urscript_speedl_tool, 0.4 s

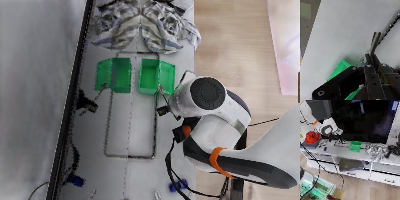R 79 719 242, -12 96 23, -92 -2 -40, 6. Camera 828, 1 94 35, 100 -1 0

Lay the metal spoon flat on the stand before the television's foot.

speedl(in_tool([0.118, -0.006, 0.057, 0.03, -0.17, -0.04]), a=5)
rq_move(254)
